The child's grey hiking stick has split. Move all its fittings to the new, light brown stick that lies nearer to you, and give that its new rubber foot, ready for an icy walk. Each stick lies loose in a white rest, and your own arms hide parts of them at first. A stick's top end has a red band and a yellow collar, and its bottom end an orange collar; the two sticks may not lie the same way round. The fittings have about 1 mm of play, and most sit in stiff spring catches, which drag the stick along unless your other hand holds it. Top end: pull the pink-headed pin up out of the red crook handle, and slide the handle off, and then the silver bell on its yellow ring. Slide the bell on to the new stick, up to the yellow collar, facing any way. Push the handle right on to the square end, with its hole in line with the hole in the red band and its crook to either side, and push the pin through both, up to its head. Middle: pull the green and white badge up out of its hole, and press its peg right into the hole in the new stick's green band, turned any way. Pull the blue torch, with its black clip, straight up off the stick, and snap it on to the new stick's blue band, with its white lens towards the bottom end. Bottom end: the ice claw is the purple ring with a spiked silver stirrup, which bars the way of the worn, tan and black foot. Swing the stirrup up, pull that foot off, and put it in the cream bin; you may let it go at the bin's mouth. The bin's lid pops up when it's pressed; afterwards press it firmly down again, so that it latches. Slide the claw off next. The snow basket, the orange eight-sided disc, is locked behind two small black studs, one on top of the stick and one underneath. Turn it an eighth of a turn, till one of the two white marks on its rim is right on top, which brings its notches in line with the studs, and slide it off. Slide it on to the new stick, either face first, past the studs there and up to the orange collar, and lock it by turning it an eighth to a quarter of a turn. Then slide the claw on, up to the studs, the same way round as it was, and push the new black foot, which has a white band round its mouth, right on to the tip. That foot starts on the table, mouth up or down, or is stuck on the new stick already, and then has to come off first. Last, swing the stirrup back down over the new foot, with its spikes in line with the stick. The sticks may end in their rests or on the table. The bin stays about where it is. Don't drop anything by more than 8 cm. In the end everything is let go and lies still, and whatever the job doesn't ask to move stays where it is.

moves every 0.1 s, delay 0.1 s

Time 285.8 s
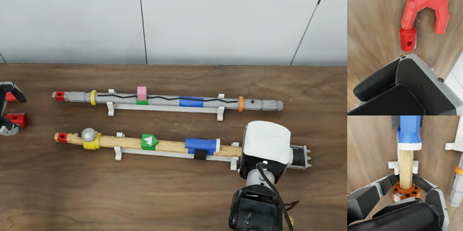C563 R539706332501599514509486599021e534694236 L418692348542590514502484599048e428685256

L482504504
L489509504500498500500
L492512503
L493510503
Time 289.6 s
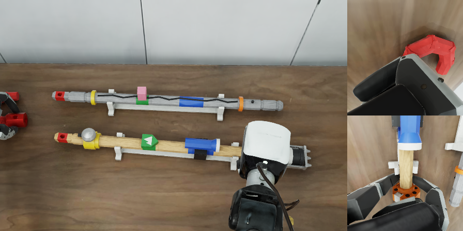C563 R539706332501599514509486599021e534694236 L412708352541590516496484599030e426685254

L501501500500500500474
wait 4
L503493498
L506485496500502499490
L515480489501504500490
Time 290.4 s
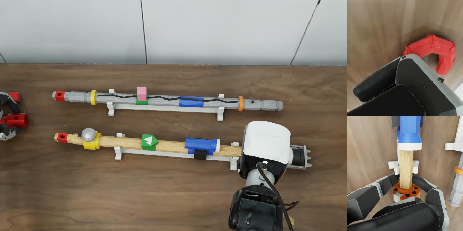C563 R539706332501599514509486599021e534694236 L414707351541590514497486599030e427686254

L521480485502506500490
L521486486502505500490
L518492487501505500490
L516495489501504500490
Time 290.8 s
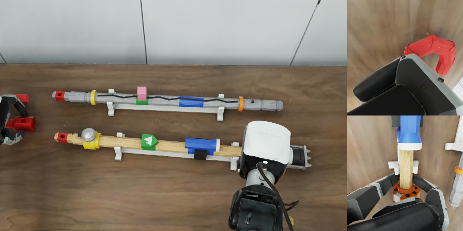C563 R539706332501599514509486599021e534694236 L421702345542590512504484599030e428688251

L514496490501504500490
L513497492501503499490
L510497494
L508499496500502500490
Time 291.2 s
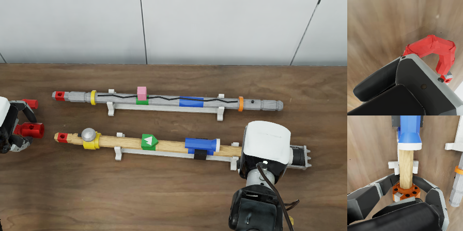C563 R539706332501599514509486599021e534694236 L426701342543590511508484598030e430690248

L507500498
L506501499
L506501499
L505502499
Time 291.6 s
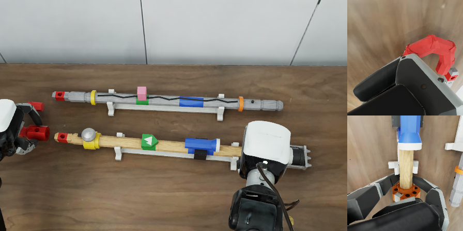C563 R539706332501599514509486599021e534694236 L428702341543590510509485598030e431691247

L504502500
L502500501
hold
L499498501
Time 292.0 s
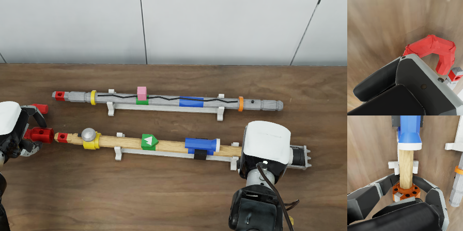C563 R539706332501599514509486599021e534694236 L430703341543590510510485598030e432691247

L499498501
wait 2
L500500500
L502501500502499499490
L503502500
L504505498
L505504498
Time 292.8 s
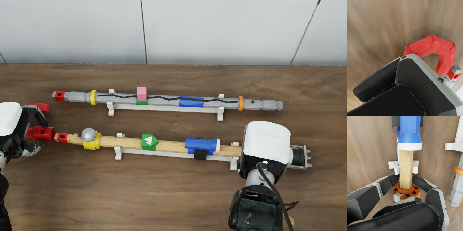C563 R539706332501599514509486599021e534694236 L430703341543589512509483598030e433692246

L507502498
L507500499
L508500499
L508501499
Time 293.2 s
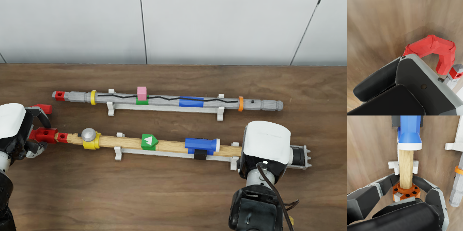C563 R539706332501599514509486599021e534694236 L432704341543589512508483598030e435692245

L508501499
L509501499
L511500499500500499490
L509500499
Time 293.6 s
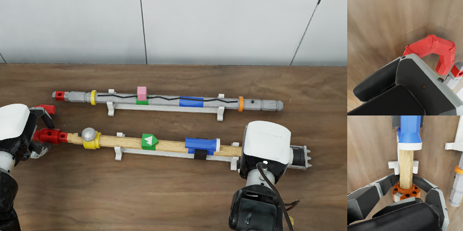C563 R539706332501599514509486599021e534694236 L434704340543589512508483598030e436693245

L509500499
L508500499
L508500499
L509500500500501499490
